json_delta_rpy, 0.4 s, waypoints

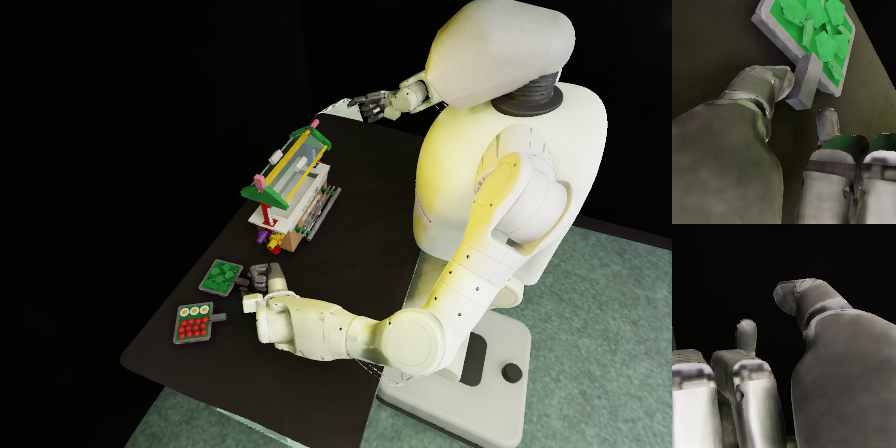R 488 -404 183, 84 54 -5, -32 58 75, 26, tips -32 -79 199, -28 -109 198, -15 -76 100, 4 -80 92, 22 -87 79. L 544 302 35, 94 1 -34, 4 -100 7, 32, tips -34 85 195, -34 125 195, -12 79 98, 5 80 91, 24 86 80. Camera 148 690 863, 22 -61 -76, -94 -34 0

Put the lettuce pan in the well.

{"right": {"position": {"x": -0.1, "y": 0.1, "z": -0.1}, "grip": 0.30, "thumb": {"thumb_x": 0.0, "thumb_y": -0.1, "thumb_z": 0.0}, "index": {"index_x": 0.1, "index_y": 0.3, "index_z": -0.1}, "little": {"little_x": -0.1, "little_y": -0.1, "little_z": -0.1}}, "left": {"position": {"x": 16.3, "y": -0.9, "z": -5.8}, "rotation": {"roll": 0.1, "pitch": 0.0, "yaw": -0.1}, "index": {"index_x": 0.0, "index_y": 0.1, "index_z": 0.0}, "middle": {"middle_x": -0.1, "middle_y": 0.1, "middle_z": -0.1}, "ring": {"ring_x": -0.1, "ring_y": 0.1, "ring_z": -0.1}}}
